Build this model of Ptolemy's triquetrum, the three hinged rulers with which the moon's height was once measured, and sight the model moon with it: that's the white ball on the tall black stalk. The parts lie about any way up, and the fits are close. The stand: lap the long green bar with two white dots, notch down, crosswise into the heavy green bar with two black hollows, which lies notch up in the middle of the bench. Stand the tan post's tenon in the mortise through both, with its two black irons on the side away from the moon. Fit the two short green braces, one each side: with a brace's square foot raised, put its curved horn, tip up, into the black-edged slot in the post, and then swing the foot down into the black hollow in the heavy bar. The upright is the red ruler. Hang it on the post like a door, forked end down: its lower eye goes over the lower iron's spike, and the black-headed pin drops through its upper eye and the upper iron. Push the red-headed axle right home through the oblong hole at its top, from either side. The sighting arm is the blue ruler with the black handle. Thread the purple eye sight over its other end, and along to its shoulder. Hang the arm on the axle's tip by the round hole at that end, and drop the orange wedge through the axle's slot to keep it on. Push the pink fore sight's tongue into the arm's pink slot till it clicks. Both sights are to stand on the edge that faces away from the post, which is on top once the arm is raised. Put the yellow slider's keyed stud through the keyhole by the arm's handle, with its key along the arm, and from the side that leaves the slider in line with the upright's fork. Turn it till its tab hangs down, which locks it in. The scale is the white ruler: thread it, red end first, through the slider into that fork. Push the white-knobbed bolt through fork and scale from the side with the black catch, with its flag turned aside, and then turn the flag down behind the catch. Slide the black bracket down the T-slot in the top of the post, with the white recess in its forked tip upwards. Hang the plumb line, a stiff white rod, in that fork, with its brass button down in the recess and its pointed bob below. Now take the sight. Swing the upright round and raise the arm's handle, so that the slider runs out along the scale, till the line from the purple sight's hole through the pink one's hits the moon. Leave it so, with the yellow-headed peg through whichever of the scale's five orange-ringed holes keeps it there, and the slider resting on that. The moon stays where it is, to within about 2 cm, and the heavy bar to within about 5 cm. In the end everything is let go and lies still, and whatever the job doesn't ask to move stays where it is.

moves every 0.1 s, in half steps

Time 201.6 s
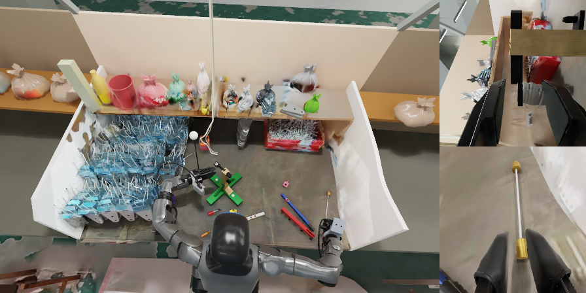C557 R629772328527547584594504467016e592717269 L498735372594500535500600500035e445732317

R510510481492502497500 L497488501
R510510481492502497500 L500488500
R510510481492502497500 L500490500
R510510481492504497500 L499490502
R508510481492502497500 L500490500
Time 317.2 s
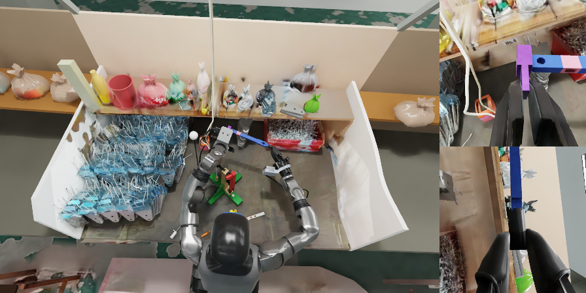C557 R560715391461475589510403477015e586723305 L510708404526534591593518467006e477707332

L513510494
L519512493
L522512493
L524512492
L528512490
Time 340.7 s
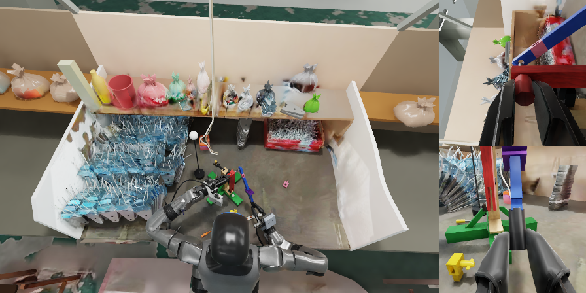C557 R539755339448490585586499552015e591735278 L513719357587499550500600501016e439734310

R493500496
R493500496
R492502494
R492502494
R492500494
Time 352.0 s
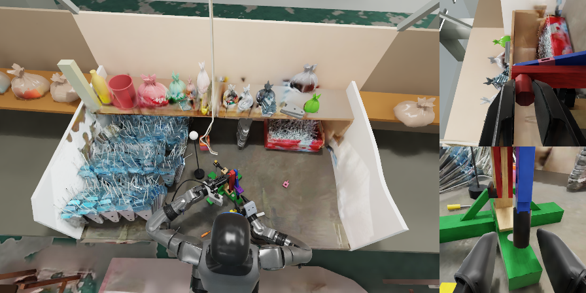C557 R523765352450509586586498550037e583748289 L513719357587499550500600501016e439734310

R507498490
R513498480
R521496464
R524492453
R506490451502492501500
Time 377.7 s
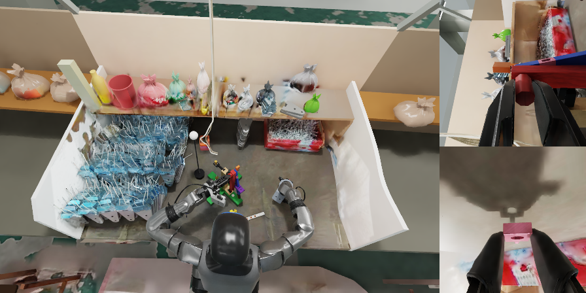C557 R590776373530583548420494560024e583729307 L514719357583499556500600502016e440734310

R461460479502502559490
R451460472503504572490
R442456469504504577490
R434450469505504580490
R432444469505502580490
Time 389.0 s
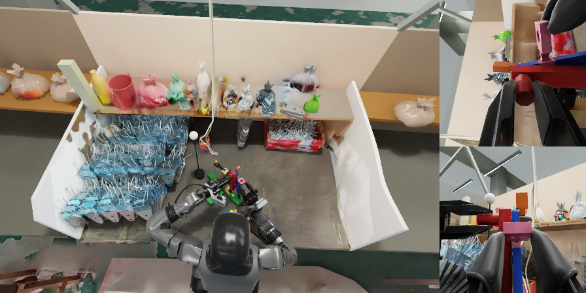C557 R525723352454434559580497560023e572759289 L514719357584499555500600502016e440734310

R501496498 L498500503
hold
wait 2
R500500500503504502490
R499504502503510502490
R499506502503510502490
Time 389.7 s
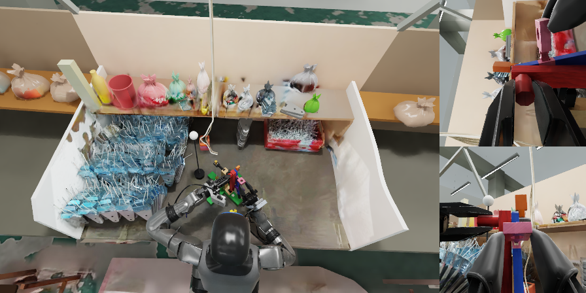C557 R525722352456432559581498558023e571760289 L514719357583498556501600502016e440734310

R498506503501506498490
R498506506
R497506508
R496506509
R494506508
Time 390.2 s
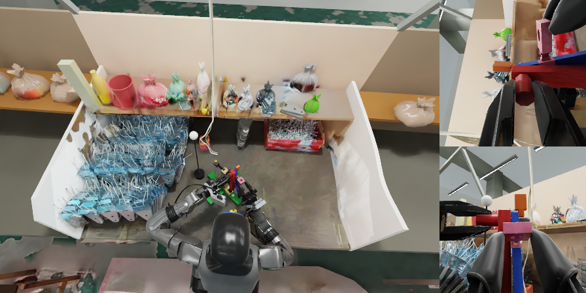C557 R524723352458431559583498556023e569760289 L513719357583498556501600502016e440734310

R494506508
R494506508
R494506508
R493506510
R494506508
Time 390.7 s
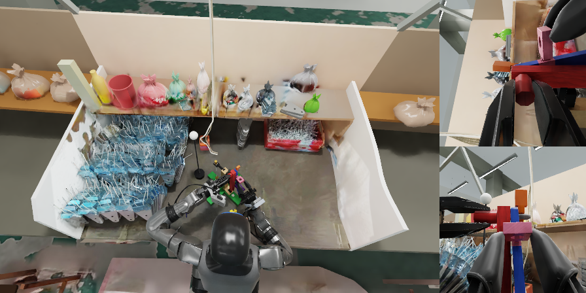C557 R524723354458432560583498556023e568761290 L514719357583498556501600502016e440734310

R494504508
R494504508
R494506508
R494506508
R494506508
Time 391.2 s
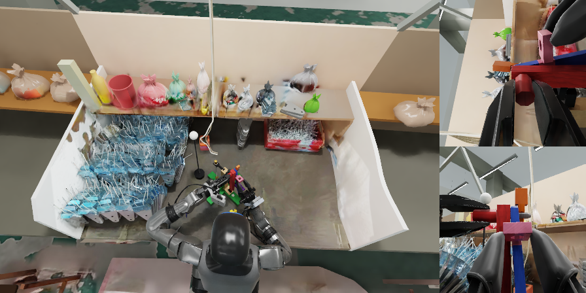C557 R523723355458432559583498556023e568761291 L513719357583498556501600502016e440734310

R493506510
R493504507
R494506506
R495506504
R497506505
R495506504
R495506504
R497506505
R497506505
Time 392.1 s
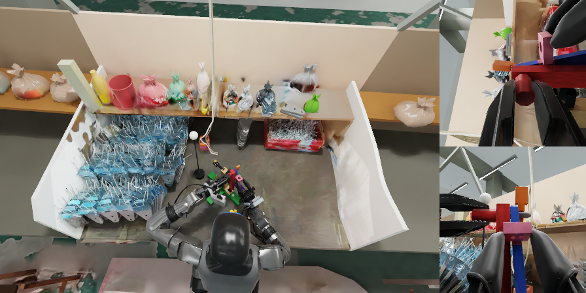C557 R523723355458431559583498556023e567761292 L513719358582498556501600502016e440734310

R495506504498500499522 L500500500500500500522
R495506504498500499522 L500500500500500500522
R495506504498500499517 L497498505498498499517
R498506503 L492494512499494497500
R496506502 L492492512499494497500
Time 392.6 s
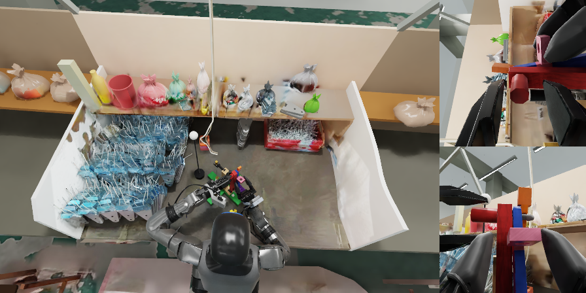C557 R522723356459431559583498556044e567761292 L515720356585501553498600501037e439734310

R496508502 L491492513501494496500
R496508502 L492492512501494496500
R502514497 L483490511501492496500
R506522492 L474492507501492496500
R515538477 L459490492502494494500
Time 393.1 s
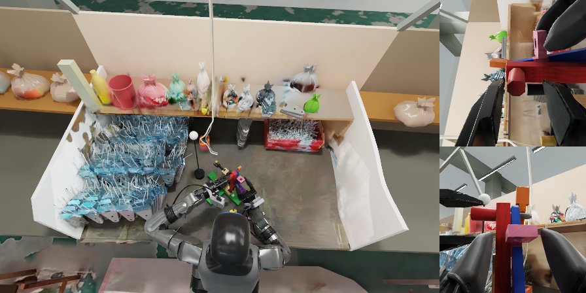C557 R523724355459430559583498556044e567761291 L513721356584501555498600500037e438733309

R523550465 L451488480503494495500
R532558459489492483482 L452490471498496492500
R537560462481484471482 L457490467493498488500
R538568475469474463491 L463512469477498480515
R535574487466468461500 L469528470463498473515
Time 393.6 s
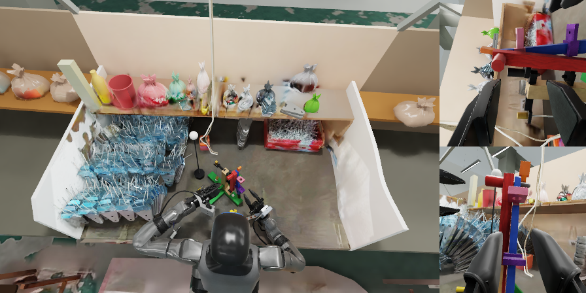C557 R530736347443444561577490563027e578755282 L503726348584505555501599489043e432728295

R527578503463464459500 L480544475452496468508
R520578513461464457500e534452513 L487558480444496468500
R511574519457466457500e525458524 L495570482438494471500
R508568520455466456500 L499580483432494472500
R509560523456466454500 L501586484429492473500
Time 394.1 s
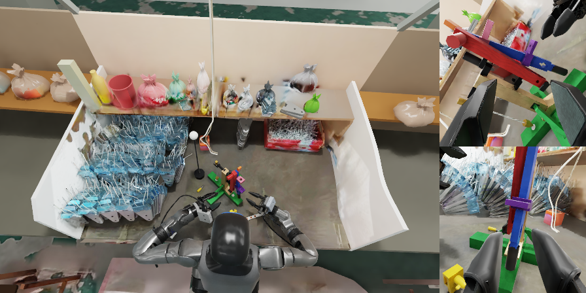C557 R532751349412488545547487588027e587743287 L502741341585510551524580445051e432734286

R508560517453466455500 L502592482427490473500
R510556514454472457500 L504596479427490476500
R512552510457476460500 L504598476426492478500
R513544509461482465500 L505594474431492478500
R516538508466486468500 L507588476432492479500
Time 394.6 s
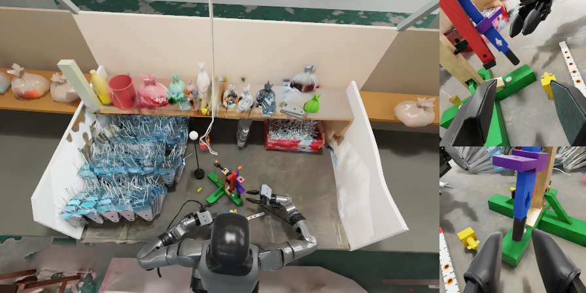C557 R531759351405525521522502597027e587735298 L504760335586518547538538416051e434741283

R516530505472490474500 L507576476442492483500
R516524505477492477500 L504570479447494486500
R514518504484496485500 L504556483459494490500
R513512506488500490500 L503550485464494493500
R513508506493504493500 L501536488474496495500
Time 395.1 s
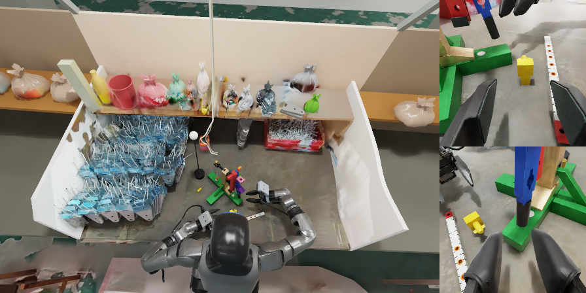C557 R532763350408538510515513598027e585733302 L506770331587522544544506410051e437746281

R512502508498504496500 L501528491479496498500
R510500507 L499518494487498498500
R509498508 L501514496490498501500
R509498508 L499512497494498501500
R509498508 L499510497
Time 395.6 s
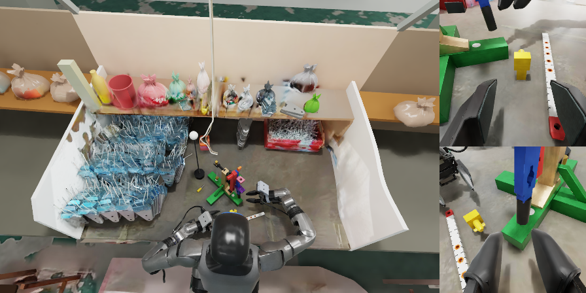C557 R532763350408539509515513598027e585733303 L506772330587523543544501410051e437746280

R509498508 L498510499
R509498508 L499510497495498504500
R509498508 L499510497495498504500
R509498508 L499510497495498504500
R506498506 L499508497
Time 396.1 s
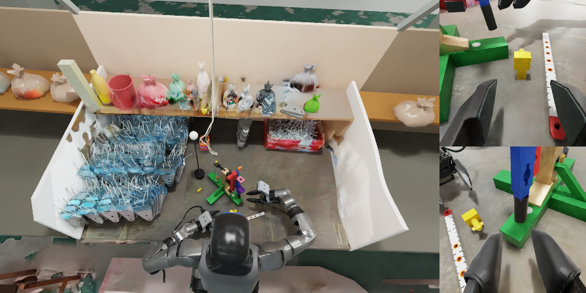C557 R533764351409540510517513598027e585733303 L506773330587523543544501410051e437746280

R504496505 L499508497
R502496504 L499508497
R502496504 L499508497
R502496504 L499508497
R502496504 L499506497
R502496504 L499504497
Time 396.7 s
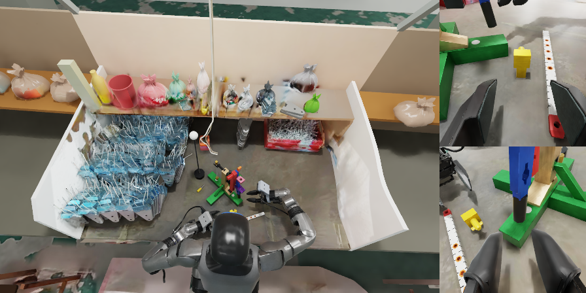C557 R533764351409540510517513598027e585733303 L506773330587524543544501410051e437746280

R502496504
R502496504
R503496502
R502496504
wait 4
R493502503 L509504504
R485508504499496502500 L518506509
R473516508501492503500 L536510519
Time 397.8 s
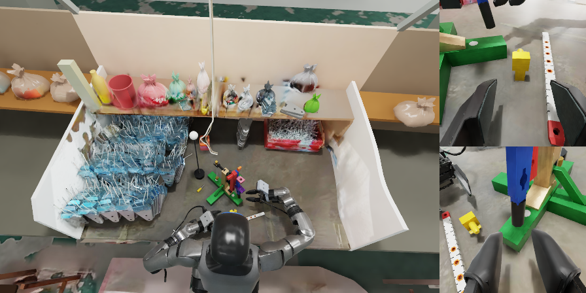C557 R531764352408538510516513598027e584734304 L508773331587524543545499411051e439748282

R463524512502490501500 L546518525500500500500
R462526506500494500500 L548522525
R467524502 L544524520
R476518501 L532520514
R481514500 L521514509
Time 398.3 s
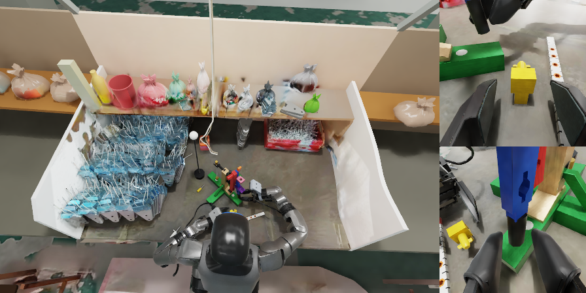C557 R524767354407537506512513598027e580738308 L518776335587524543545498410051e445755287

R489508498501498498473 L508508506501500503460
R495506497501498498473 L504502505502500501460
R497504498501500498486 L502500504502500501462
R497504498498500499486 L502500504502500501478
R497504498498500499486 L502500504502500501478
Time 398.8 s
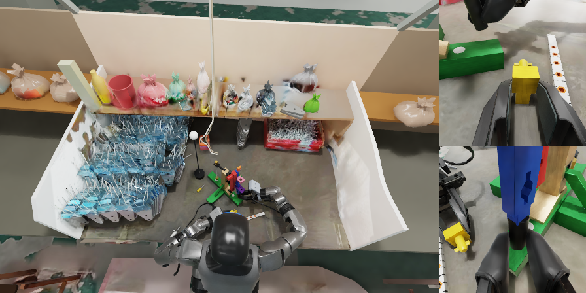C557 R523768354408538507512512598015e579738308 L518777336587525543545498411022e446756288

R497504498 L502498504502500501478
R497504498 L502500504
R497504498
R497504498
R497504498
R498502496
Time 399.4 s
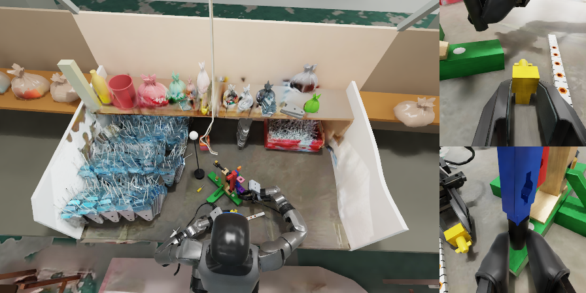C557 R523768354408538506512513598015e579738308 L518777336587525543545498411022e446756288

R498502499
hold
hold
L502488501
L501478503
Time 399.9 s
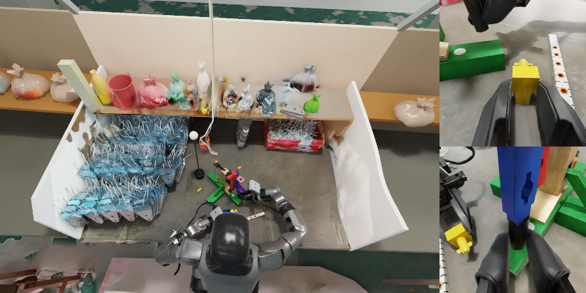C557 R523768353408538506512513598015e579738308 L518777336587526543545499411022e446756288

L500464500
L500452500
L488454507507500500490
L478458515514500504490
L472462520529502510490
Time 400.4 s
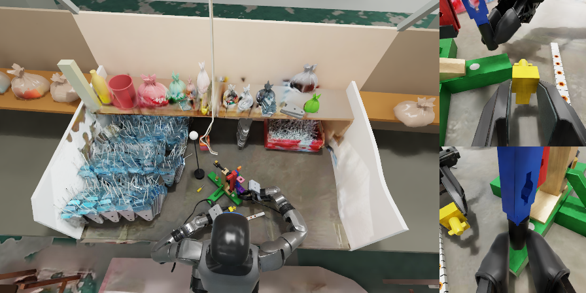C557 R523768353408538506512513598015e580738308 L515770338586526545545506411022e443752290

L472462520542504513490
R501502496498502499490 L476458518556508518490
R501500491497504498490 L479458510563512520490
R505496482491512496490 L482458502567514522490
R508494474487516494490 L486458496567514522490
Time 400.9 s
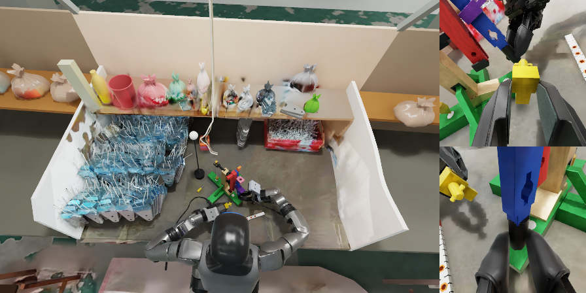C557 R524767352409540510517515597015e582736306 L510763341585521548534548419022e438746291

R507490461483522493490 L492458494563514520490
R504488455479526491490 L497458491559514520490
R498486446477530492490 L499464490553512518490
R493484445475530491490 L501468491545510515490
R489484447477526495490 L503474492536508512490
